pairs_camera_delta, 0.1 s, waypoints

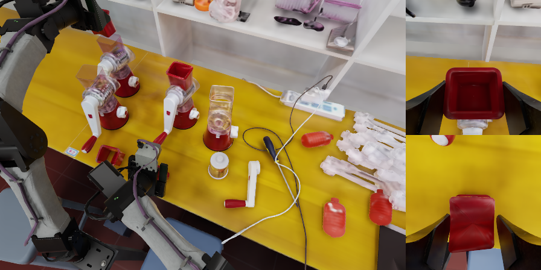R -150 131 685, 22 -31 93, 96 23 -15, 63. L -329 -371 664, 34 -68 65, 94 29 -19, 71. Camera 701, 0 -51 -86

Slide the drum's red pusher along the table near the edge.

R: position x=+1 y=-1 z=+1 rotation rx=+0.7 ry=+1.0 rz=-0.2 grip=+24 | L: rotation rx=+0.2 ry=+0.0 rz=+0.4 grip=-5
